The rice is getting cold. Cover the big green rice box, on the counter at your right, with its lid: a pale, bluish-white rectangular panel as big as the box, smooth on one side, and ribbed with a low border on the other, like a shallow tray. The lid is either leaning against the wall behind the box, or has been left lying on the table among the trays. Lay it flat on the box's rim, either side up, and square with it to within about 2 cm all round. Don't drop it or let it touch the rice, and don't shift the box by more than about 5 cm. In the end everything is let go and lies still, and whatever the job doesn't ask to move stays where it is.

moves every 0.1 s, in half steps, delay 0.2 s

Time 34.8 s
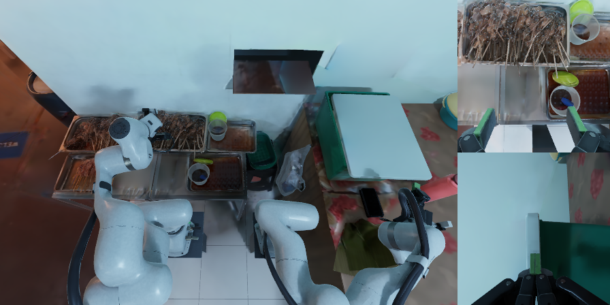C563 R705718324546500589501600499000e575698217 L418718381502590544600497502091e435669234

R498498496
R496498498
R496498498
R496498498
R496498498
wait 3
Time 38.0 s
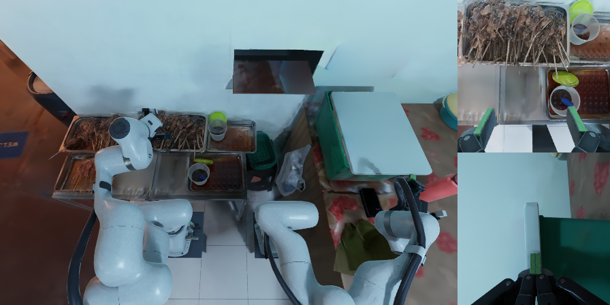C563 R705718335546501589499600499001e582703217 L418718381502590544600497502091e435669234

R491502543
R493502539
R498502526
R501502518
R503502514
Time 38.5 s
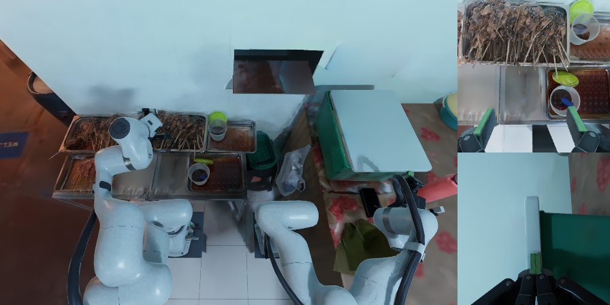C563 R704718338545501589499600500001e584704218 L418718381502590544600497502091e435669234

R503502512
R503502510
R502502506
hold
hold
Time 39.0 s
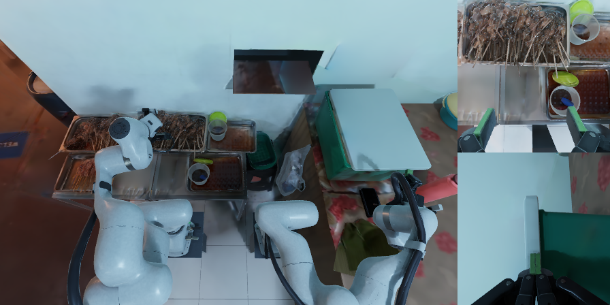C563 R704718341546500589500600500001e586704218 L418718381502590544600497502091e435669234

R502498496
R502500496
R502500496
R502500496
R502500496
R502500496
R502500496
R502500496
R502500496
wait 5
R503476486484498503500
R506452472468498504500
R517440481452496505500
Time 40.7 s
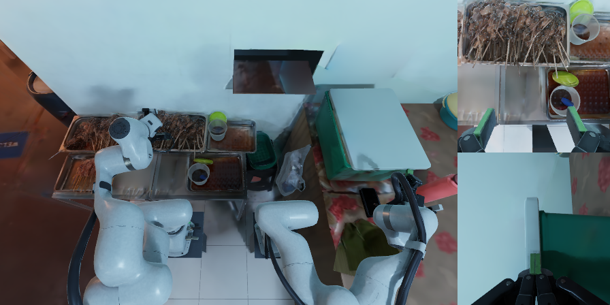C563 R705718340546500589500600500001e585703219 L418718381502590544600497502091e435669234

R524448500437494510500
R534470530427492515500
R545486549423492517500
R556494554421494515500
R562492550423498515500
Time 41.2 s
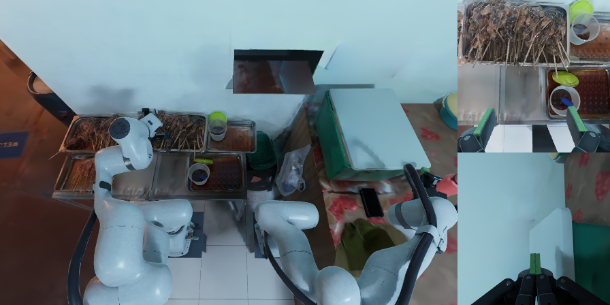C563 R708703337544516588502598481001e579678230 L418718381502590544600497502091e435669234

R565492548425500513500
R567492547427500511500
R568504555428500509500
R568516555432500509500e532444738
R557512538446502506500e523464693
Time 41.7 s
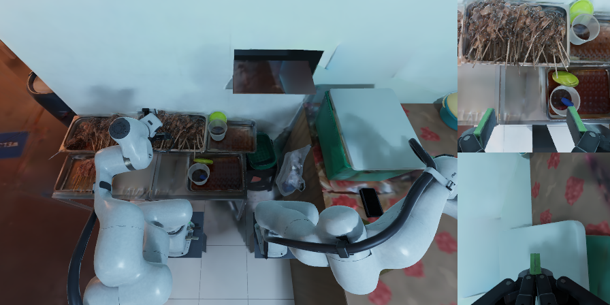C563 R716699348538551577499584445001e581652261 L418718381502590544600497502091e435669234

R548500531454504501500
R538488525462504501500
R539498537458502503500
R528502528470502504500
R537512542468500506500
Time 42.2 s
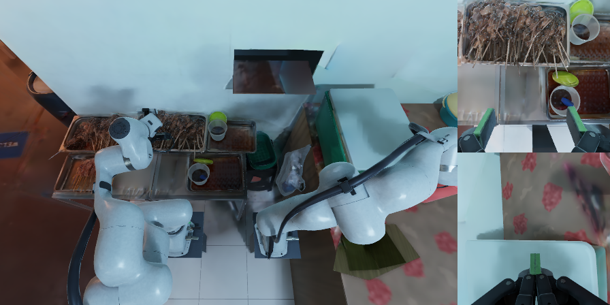C563 R725702357537573558498563422001e587647287 L418718381502590544600497502091e435669234

R544522551463498509500
R541520541470498508500
R546522555468498508500
R552526553464498508500
R547520543470500506500
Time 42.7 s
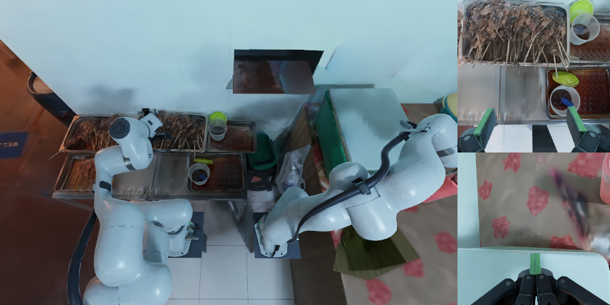C563 R729703366535585540499543410001e598651290 L418718381502590544600497502091e435669234

R543530543476502506500
R540538529478502506500
R536542522478504504500
R531534516484504503500
R523532510490504501500
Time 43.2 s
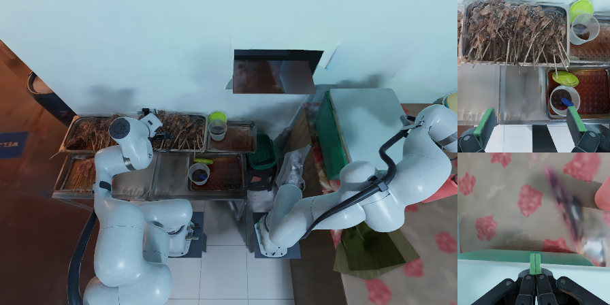C563 R734708374531591525501526404001e611659295 L418718381502590544600497502091e435669234

R516528501492506501500
R512526495494506500500
R508526493494506498500
R506526496494506498500
R506528498494506498500
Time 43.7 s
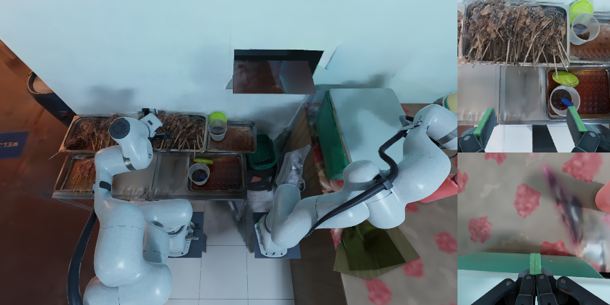C563 R737713376530593522501523403001e616663298 L418718381502590544600497502091e435669234

R506530498494504496500
R506524498494504496500
R506520498496504496500
R508514499496504494500
R510512497496506494500
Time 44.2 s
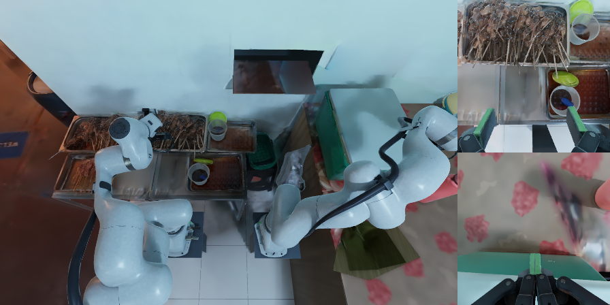C563 R736716376529593522500522403001e616663297 L418718381502590544600497502091e435669234

R510510497496506494500
R510510497496506494500
R506510500498504496500
R504506502
hold
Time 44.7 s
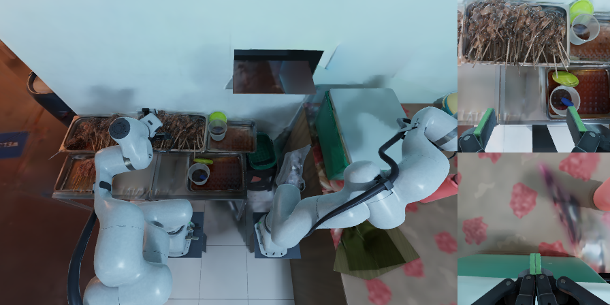C563 R737717375530593520499521402001e616663297 L418718381502590544600497502091e435669234

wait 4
R494498498
R488498499
R486498499
R480498499
R476498498
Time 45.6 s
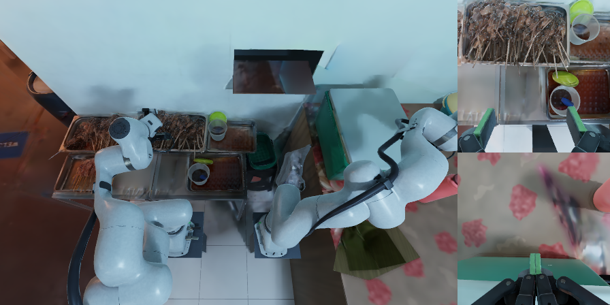C563 R737718376531593520499521402001e616663298 L418718381502590544600497502091e435669234

R476498496
R474496494
R473496492
R469496492
R468498494
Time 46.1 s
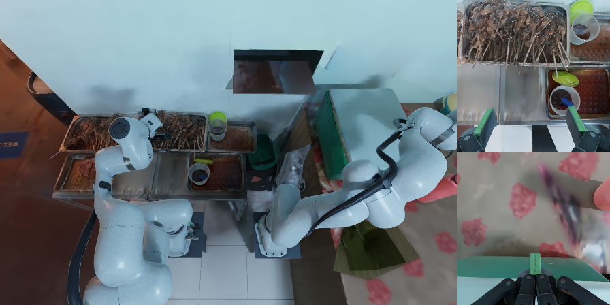C563 R736718376532593519499520402001e615662298 L418718381502590544600497502091e435669234

R466498496
R464498496
R462498499
R462496497
R462496497
